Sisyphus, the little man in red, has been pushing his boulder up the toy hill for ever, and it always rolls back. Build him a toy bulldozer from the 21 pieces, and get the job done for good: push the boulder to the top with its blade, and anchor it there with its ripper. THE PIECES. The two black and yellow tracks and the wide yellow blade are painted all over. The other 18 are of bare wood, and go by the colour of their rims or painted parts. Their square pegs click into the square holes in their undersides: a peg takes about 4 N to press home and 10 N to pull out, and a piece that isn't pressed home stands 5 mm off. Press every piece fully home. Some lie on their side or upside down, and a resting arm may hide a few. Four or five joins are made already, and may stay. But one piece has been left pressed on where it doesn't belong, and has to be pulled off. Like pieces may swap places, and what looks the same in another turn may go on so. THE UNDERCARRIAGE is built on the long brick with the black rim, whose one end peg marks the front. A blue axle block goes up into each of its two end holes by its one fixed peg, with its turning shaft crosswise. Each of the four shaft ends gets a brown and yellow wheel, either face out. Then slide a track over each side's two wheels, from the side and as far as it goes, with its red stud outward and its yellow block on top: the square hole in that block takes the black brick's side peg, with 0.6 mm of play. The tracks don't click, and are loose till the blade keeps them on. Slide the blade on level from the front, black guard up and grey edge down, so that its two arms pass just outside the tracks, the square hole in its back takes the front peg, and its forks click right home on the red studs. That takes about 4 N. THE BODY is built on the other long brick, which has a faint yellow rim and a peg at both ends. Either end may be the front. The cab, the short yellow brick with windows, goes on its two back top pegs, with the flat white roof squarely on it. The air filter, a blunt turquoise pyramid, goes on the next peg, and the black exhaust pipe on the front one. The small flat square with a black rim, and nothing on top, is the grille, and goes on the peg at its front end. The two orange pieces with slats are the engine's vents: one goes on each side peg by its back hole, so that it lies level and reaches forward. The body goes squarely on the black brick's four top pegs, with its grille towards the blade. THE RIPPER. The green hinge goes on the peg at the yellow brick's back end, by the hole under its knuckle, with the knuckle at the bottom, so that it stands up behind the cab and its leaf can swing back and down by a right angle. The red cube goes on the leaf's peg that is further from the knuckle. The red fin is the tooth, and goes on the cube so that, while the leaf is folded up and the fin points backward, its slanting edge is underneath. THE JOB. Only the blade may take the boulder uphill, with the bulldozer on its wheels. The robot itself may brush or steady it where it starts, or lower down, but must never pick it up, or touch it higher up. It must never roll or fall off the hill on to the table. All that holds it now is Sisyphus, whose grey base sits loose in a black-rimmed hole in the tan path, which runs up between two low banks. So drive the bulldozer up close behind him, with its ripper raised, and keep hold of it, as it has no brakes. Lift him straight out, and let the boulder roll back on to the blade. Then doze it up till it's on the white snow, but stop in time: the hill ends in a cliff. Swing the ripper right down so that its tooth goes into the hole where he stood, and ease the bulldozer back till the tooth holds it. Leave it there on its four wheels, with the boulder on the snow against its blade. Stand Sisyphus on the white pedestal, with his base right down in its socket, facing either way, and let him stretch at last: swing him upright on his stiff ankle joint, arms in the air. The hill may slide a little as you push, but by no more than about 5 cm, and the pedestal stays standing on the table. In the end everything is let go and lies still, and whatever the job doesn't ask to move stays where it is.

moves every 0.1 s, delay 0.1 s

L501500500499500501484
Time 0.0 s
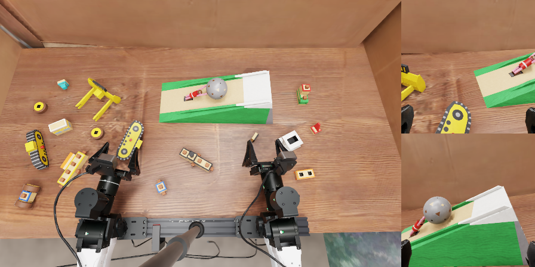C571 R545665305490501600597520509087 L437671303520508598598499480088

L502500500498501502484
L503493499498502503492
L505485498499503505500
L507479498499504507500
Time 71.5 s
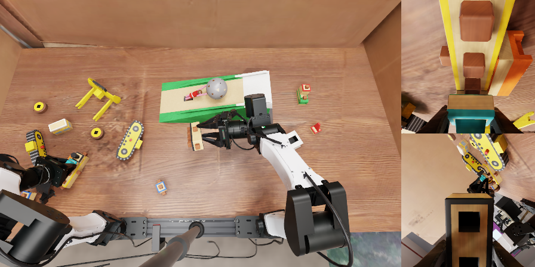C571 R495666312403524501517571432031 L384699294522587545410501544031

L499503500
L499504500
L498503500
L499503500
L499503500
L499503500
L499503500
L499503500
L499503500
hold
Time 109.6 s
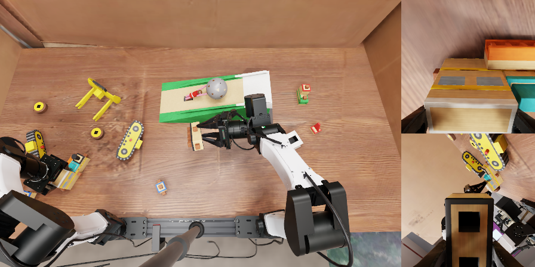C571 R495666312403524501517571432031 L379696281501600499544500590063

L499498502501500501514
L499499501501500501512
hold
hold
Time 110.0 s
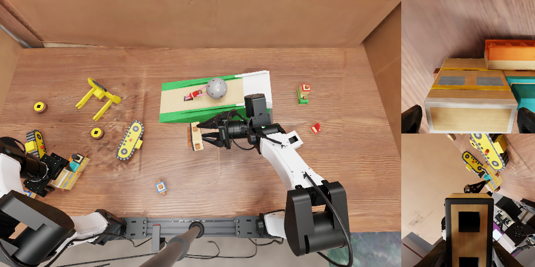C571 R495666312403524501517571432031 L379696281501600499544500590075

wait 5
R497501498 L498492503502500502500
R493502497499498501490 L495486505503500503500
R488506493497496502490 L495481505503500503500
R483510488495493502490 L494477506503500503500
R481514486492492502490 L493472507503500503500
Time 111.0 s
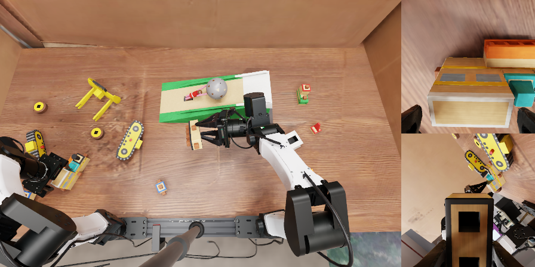C571 R493665312403523501517574435031 L379694281500600501544500590075

R483515486492492502490 L493470507503500503500
R487512487493493502490 L497468508504502503500
R490510488493494502490 L500466510506505503500
R493508491494496501490 L507471514509510504500
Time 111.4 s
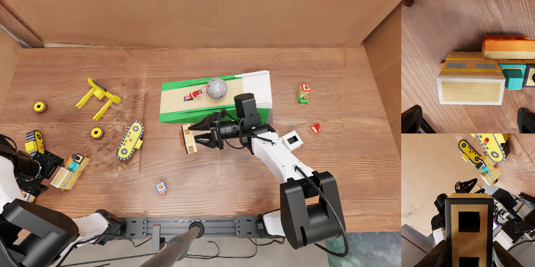C571 R488667310402520493520572434031 L379686281499600501544500590075

R496508492495497500490 L514476518512516503500
R497507493495498500490 L521482519512520502500
R498507494496498500490 L526487517512521500500
R498507494496498500490 L529491515511522499500
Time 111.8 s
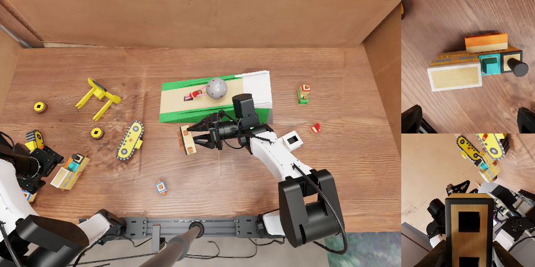C571 R487667309402520492520572433031 L382679284494599511556494583075

R498507494496498500490 L529492515511522500500
R498508494496499500490 L528491516512523501500
R498508495496499500490 L528491515512523501500
R498508494496499500490 L528490514512523501500
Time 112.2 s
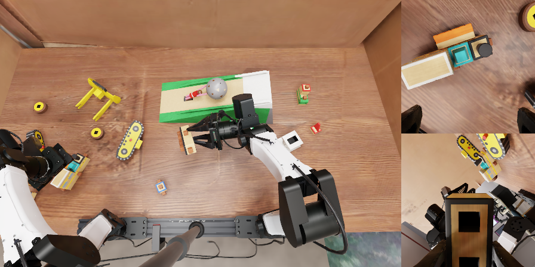C571 R487667309402519492520572433031 L390676288495597523572487568075

R498507494496498499490 L528490514512523501500
R498507494496498499490 L528490513512523501500
R497506495497498500490 L529491512512523501500
R497504497 L529491511512523502500
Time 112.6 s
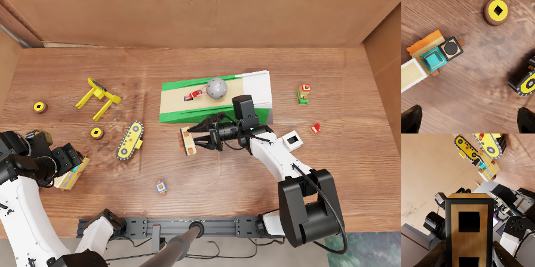C571 R488668309402520491520570431031 L398672291497593536585484550075

R497504497 L530490510512523502500
R497505496 L530490509512523502500
R497505496 L530491508512523502500
R497505496 L530491507512523502500
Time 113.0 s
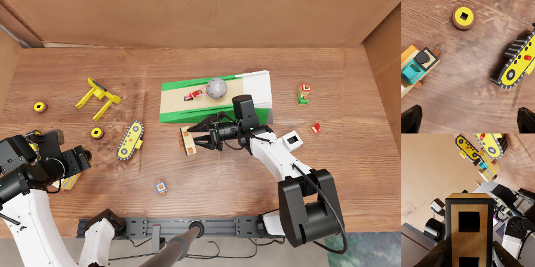C571 R487668309402519491520571432031 L405669293501588547594483529075

R497505496 L530491506512523503500
R497505496 L530491506513523503500
R498504497 L530491505512523503500
R499503497 L523494504508517501500
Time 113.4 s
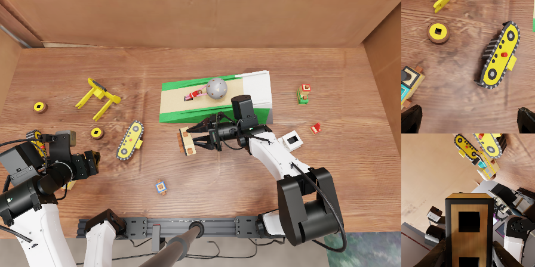C571 R487669308402519490521570432031 L413666293507582557599487507075

R500502498 L521495503507516501500
R500502498 L520496503507515501500
R500502498 L520496502508515501500
R500502499 L516496502506512500500
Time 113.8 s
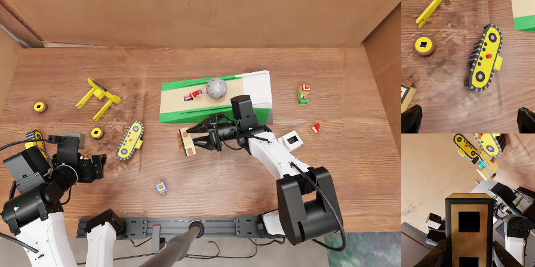C571 R487669308402519490521570432031 L418664294512577562599491492075

R500502498 L515497503505511500500
R500502499 L515497504505511500500
R500502498 L516498504505511500500
R500502498 L515498504505511500500
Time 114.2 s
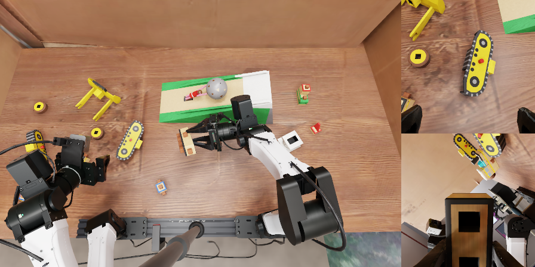C571 R487669308402519490521570432031 L421663294515574566598495483075

R500502498 L515497503505511500500
R500501499 L512498503503509499500
R500502498 L510499502502507498500
R500501499 L507500503501505498500
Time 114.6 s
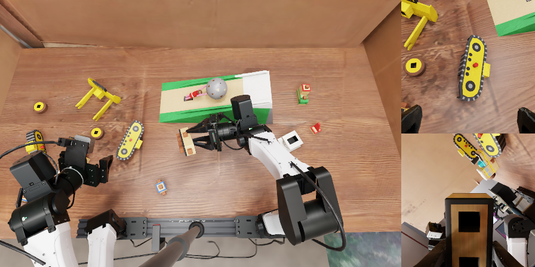C571 R487669308402519490521570432031 L424662294518571568597498477075

R500501499 L507500502501504498500
L506500502501504498500
R500501499 L506500502500504498500
L506500502500504498500
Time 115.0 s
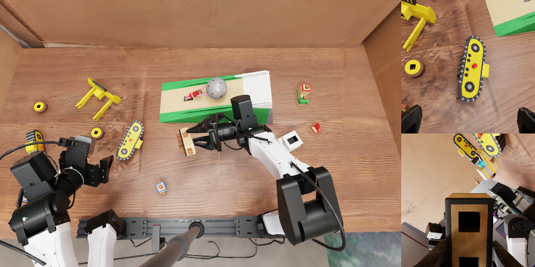C571 R487669308402519490521570431031 L424662294518571568597498476075

L506500502500504497500
L506500502500504497500
L506500502500504497500
L505500502500503498500
L505500502500503498500
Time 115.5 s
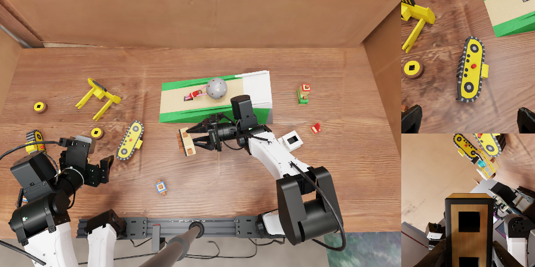C571 R487669308402519489521570431031 L424662294519571568597498475075

L505500502500503498500
L505500502500503498500
L505500502500503498500
L505500502500503498500
L505500502500503498500
L504500502500502498500
L503500502
L502501502
hold
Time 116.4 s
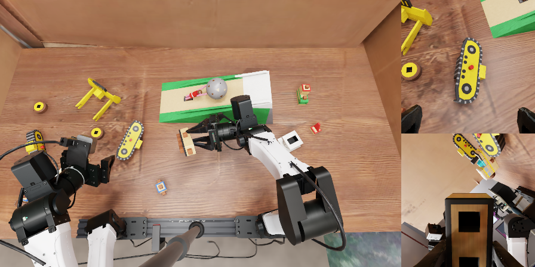C571 R487669308402519489521569431031 L425662294521570568596497473075

hold
hold
hold
hold
L507499504503506501500
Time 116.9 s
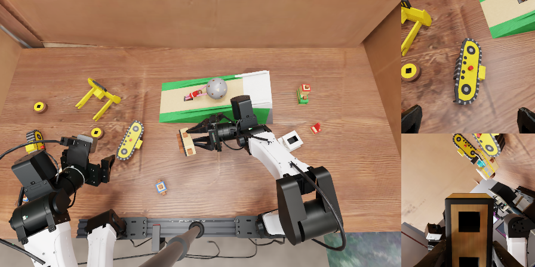C571 R487669308402519489521569431031 L425662295521570568596497473075

L514497507507512503500
L520497508510516504500
L522496507512517505500
L523495505513518506500
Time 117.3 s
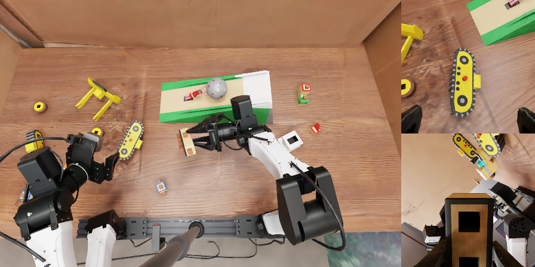C571 R487669308402519489521569431031 L430662298528566570592501462075

L524494503513518506500
L524493502513518506500
L525493501513518506500
L525493500514518506500
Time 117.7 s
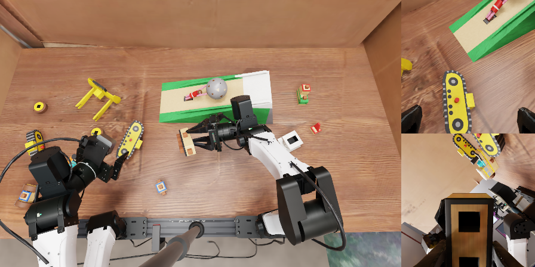C571 R487669308402519489521569431031 L438660300538557573583513446075

L525493499514518505500
L525494497514518505500
L525493496514518505500
L525493494515518505500
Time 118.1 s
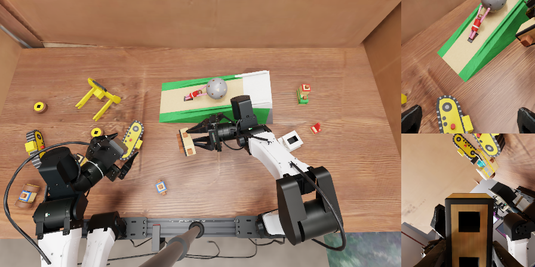C571 R487669308402519489521569431031 L446658301550548572571525434075

L525492493515517505500
L525493491515517504500
L525493490516517504500
L524493488516517504500
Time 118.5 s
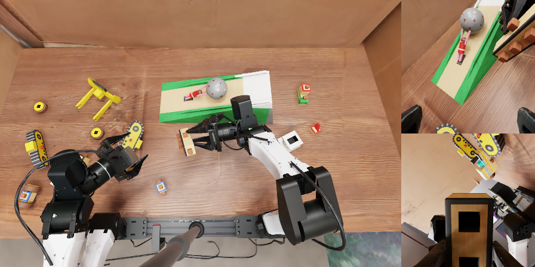C571 R487669308402519489521569431031 L454656299562539568556539427075

L524493487515517504500
L524493486516516503500
L523493485516516503500
L522494483516516503500
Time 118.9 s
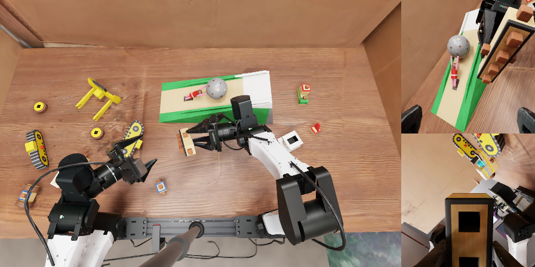C571 R487669308402519489521569431031 L463654296574529561541552425075

L521494482516516502500
L519494482515514502500
L517495483514513502500
L511496489510508501500
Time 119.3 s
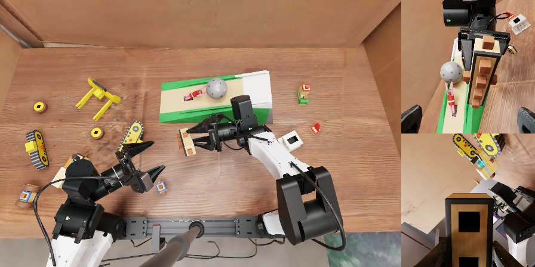C571 R487669308402519489521569431031 L470652291583521551527564429075

L509499495507505501500
L509500499505503501500
L509501501503502501500
L507504504
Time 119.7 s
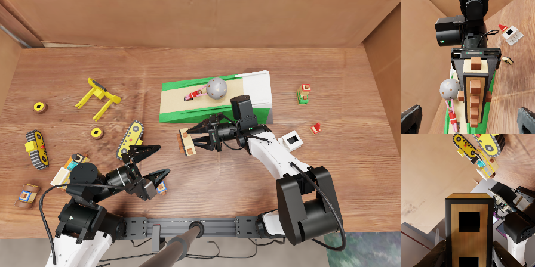C571 R487669308402519489521569431031 L475651288588517545521570432075

L505506507
L504506509500497502500
L503507510499496502500
L501506508499496501500
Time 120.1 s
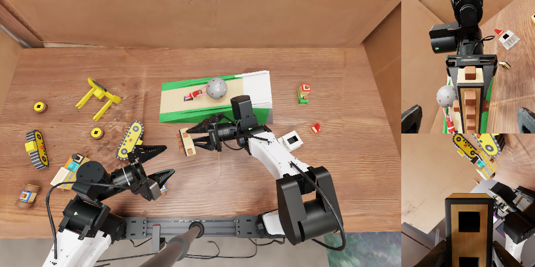C571 R487669308402519489521569431031 L478652288589517542519571432075

L499504507499496501500
L497503506499496501500
L497502506499496501500
L497501505499496501500
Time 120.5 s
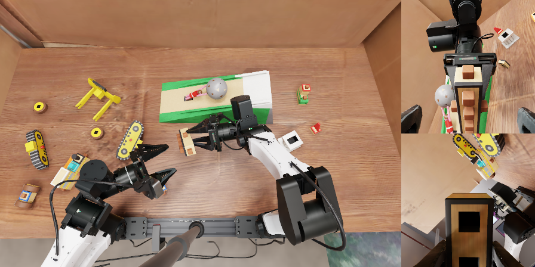C571 R487669308402519489521569431031 L479653288589518542518571432075

L497501505499496501500
L497501505499497501500
L497501505499497500500
L497501505499497500500
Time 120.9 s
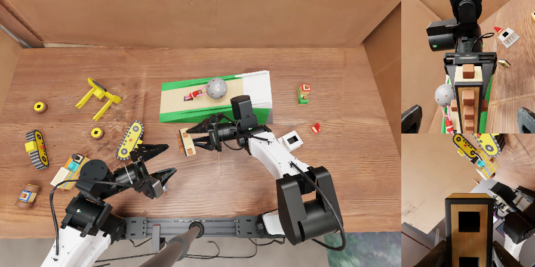C571 R487669308402519489521569431031 L479653289589518543518571432075

L497501505500496500500
L497501505500496501500
L497501505499496501500
L497501504499497501500
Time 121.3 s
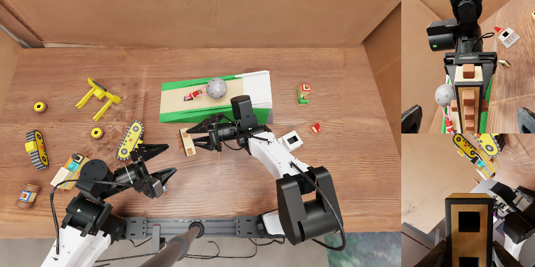C571 R487669308402519489521569431031 L479653289589518543519571432075

L497500504499497500500
L497500504499497500500
L496501505499496501500
L500502507499496501500
L503503509499497500500
L507505511498497500500
L508508513497497500500
L512511515496496500500
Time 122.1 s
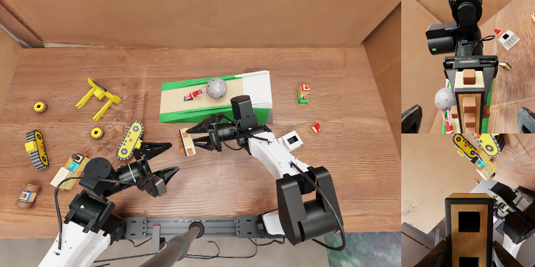C571 R487669308402519489521569431031 L481653290590517541518571432075

L514511517496496500500
L509510514496496501500
L507507513497495501500
L508501513499495500500
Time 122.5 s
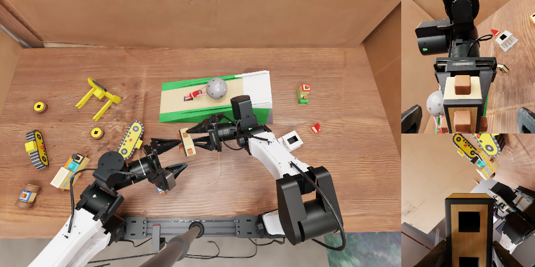C571 R487669308402519489521569431031 L487657293590519539516569429075

L506498511500495499500
L505496511500495499500
L504494511501495499500
L505494511501495499500
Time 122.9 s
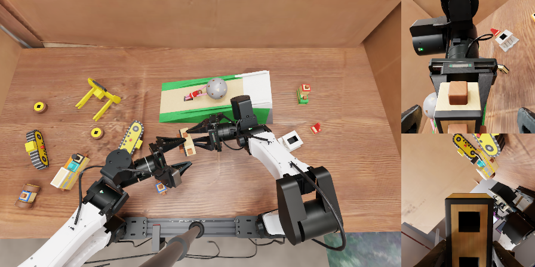C571 R487669308402519489521569431031 L490658295590519539516569429075

L504492512501495499500
L501494510500495500500
L499495508500496500500
L498493507501496499500
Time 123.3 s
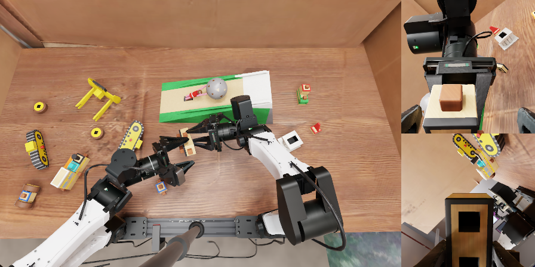C571 R487669308402519489521569431031 L491660296590520540516568429075

L499493507501496499500
L499493507501496499500
L498493506500496499500
L498493506500496499500
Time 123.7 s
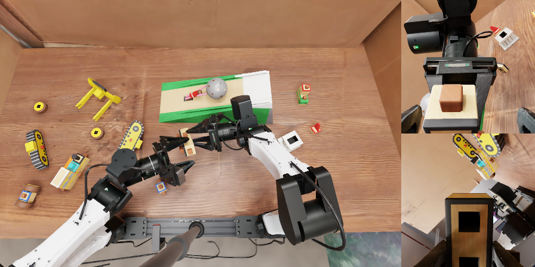C571 R487669308402519489521569431031 L492660296589520540517568429075

L498493506501497499500
L498493506501497499500
L498493506501497500500
L498493507501496500500
L498493507501496500500
L498493507501496500500
L498493506501497499500
L498493506501497499500
L498493506501497500500
L497485509503494499500
L496476512505492498500
L496476512505492498500
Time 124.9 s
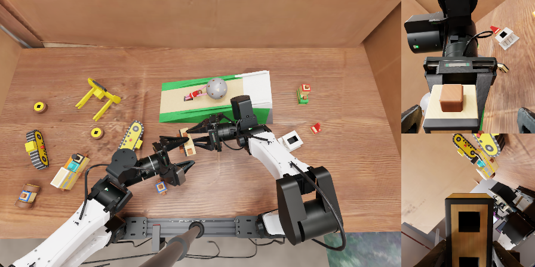C571 R487669308402519489521569431031 L492660296589520541517568429075

L496476511505493497500
L497480508504495497500
L498485505503497498500
L499487503502498498500
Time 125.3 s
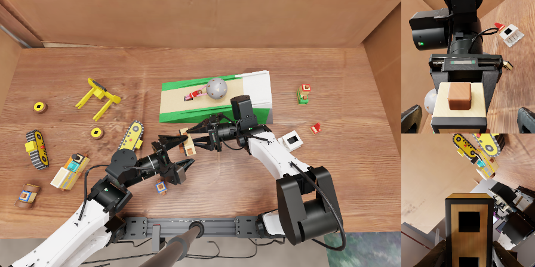C571 R487669308402519489521569431031 L491659297588520543519569430075

L499490502502498498500
L499493501502499498500
L498493502
L498494502
L498496501
L498496502
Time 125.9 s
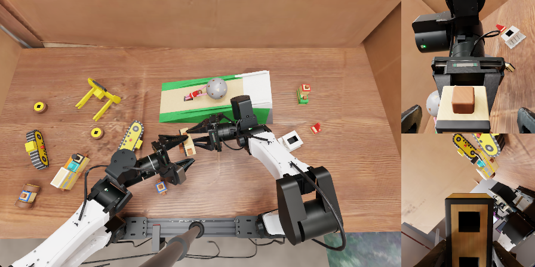C571 R487669308402519489521569431031 L491658297588519543519569430075

L498496502
L498496502
L498496502
L498496502
L498496502
L498496501
L499496501
L499497501
L499498501
L499498501
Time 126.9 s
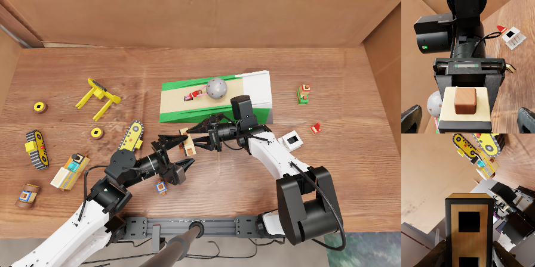C571 R487669308402519489521569431031 L491658297588518543520569431075

L499498501
L499498501
L499498501
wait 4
L500500501500499501460
L500500501500499501460
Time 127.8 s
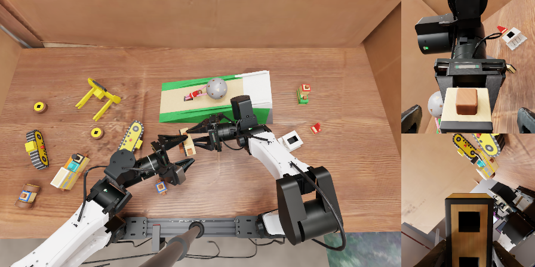C571 R487669308402519489521569431031 L491657297588518543520569431065

L500499501500499500460
L500499501500499500464
L501500500499500500470
L501500500500500500470
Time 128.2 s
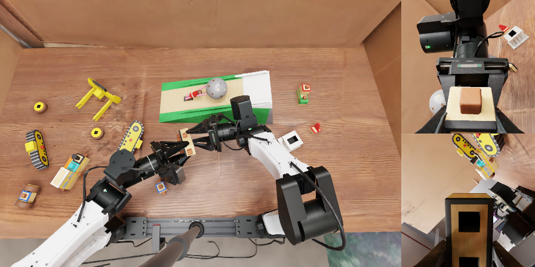C571 R487669308402519489521569431031 L491657297588518545521570431032

L500500500499500500470
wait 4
R500500500500500500514
R500500500500500500513
R500500500500501500512
L501496501
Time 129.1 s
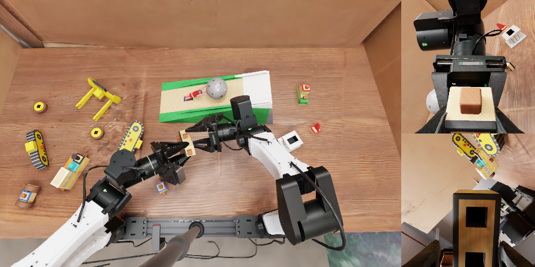C571 R487669308402519489521569431043 L491658297588519544521568430032

L501496501
L501496501
R502498502502500500500 L501496501
R504495504 L501496501
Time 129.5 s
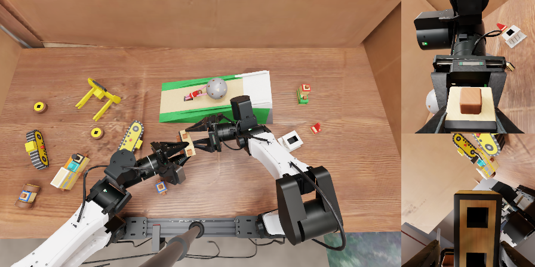C571 R487669308402519489521568430043 L491658297588519544521568430032

R507493505504500500500 L501497501
R509488509508500501500 L501497501
R513486512510500502500 L501497501
R515486512511499503500 L501497501
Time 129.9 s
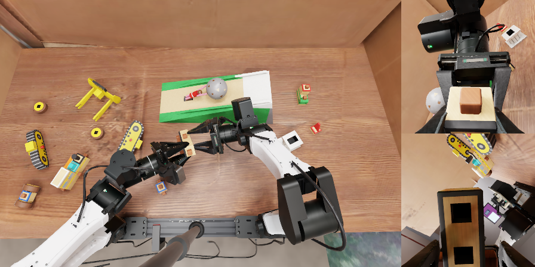C571 R489670306403520488522563426043 L491658297588519544521568430032

R516487512512499503500 L501497501
R515489512513499504500 L501497501
R510490512514499504500 L501497501
R508491511514499503500 L501498501
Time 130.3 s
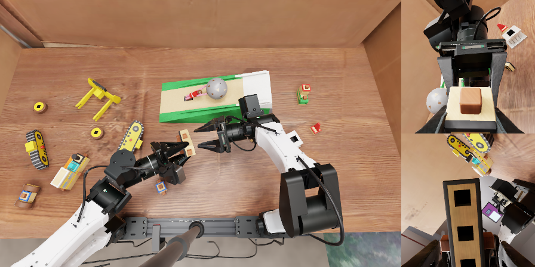C571 R494668307403520488522563425043 L491658297588519544521568430032

R508492510511499503500 L501498501
R507493510509499502500
R505493511510499503500
R505493510510499503500
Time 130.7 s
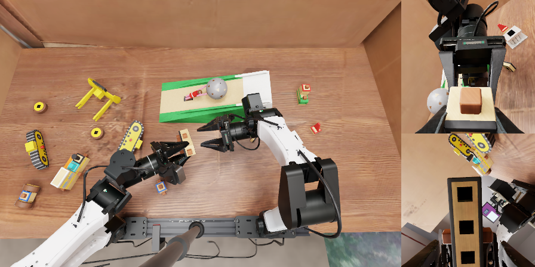C571 R496668307403520487523565428043 L491658297588519544521568430032

R504495507507500502500
R503499505506500502500 L500498500
R502499504504500501500 L500498500
R502499504503501501500 L500497500
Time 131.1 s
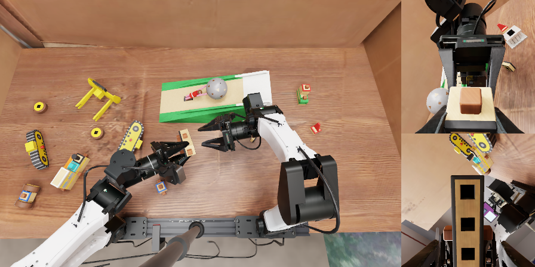C571 R497667307403520487523567430043 L491658297588519544521568430032

R502499505503501501500 L500498500
R502499503 L500498501
R503499502 L500498501
R503499502 L500498500
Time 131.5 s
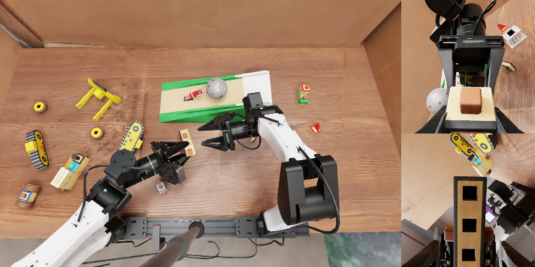C571 R497667308403520487523569431043 L491658297588519544521568430032

R503499502 L500498500
R503499502 L500498501
R503499502 L500498500
R502499502 L500497500
R502499503 L500498500
R503499502 L500498500
R503499502 L500498500
R503499502 L500498500
R507497504502502501500 L501495501
R512495505503504501500 L501492503499499501490
R519494508503506501500 L501494503496499502490
R524493509504508501500 L501498502493498503490
R525492510506508501500 L499504501489497505490
